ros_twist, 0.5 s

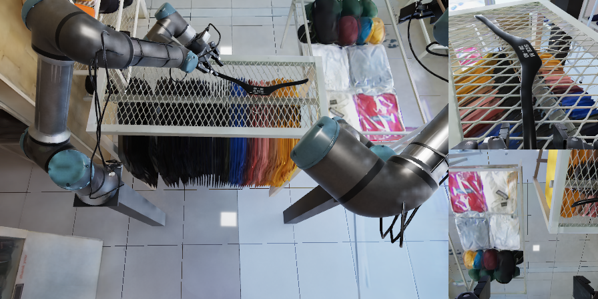R 373 -551 692, 47 -1 -88, 2 100 0, 87. L 493 26 308, -32 -63 -71, -89 45 0, 50. Camera -259 17 1338, 35 -1 -94, -2 -100 0

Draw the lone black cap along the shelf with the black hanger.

right_twist: {linear: {x: 0.000, y: 0.000, z: 0.000}, angular: {x: 0.00, y: 0.00, z: 0.00}}
right_gripper: {position: 0.088}
left_twist: {linear: {x: 0.000, y: 0.000, z: -0.023}, angular: {x: 0.01, y: 0.00, z: 0.00}}
left_gripper: {position: 0.010}
